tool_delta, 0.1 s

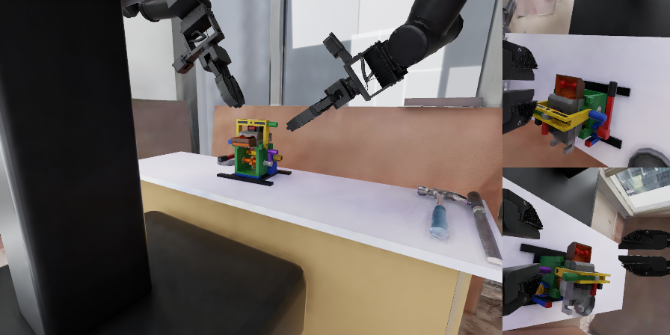R 110 62 692, -77 57 30, 36 0 93, 35. L -41 4 753, 44 88 -19, 39 1 92, 12. Camera 231, 0 25 97, 100 0 0

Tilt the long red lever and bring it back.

R500500500500500500501 L509495496496487487499
